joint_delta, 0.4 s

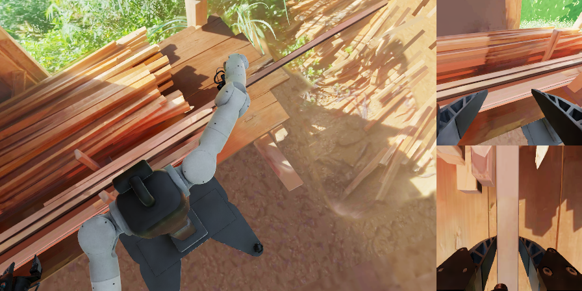R joints -162 28 103 -48 41 -37 54, 337 -591 77, -2 16 -99, 100 -1 -2, 31. L joints 163 -65 -176 -101 -41 14 -77, 117 541 270, 78 -23 -58, -30 -95 -1, 80. Camera -281 -94 1563, 27 -18 -95, -57 -82 0

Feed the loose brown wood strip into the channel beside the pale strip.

R679450455414457535568469
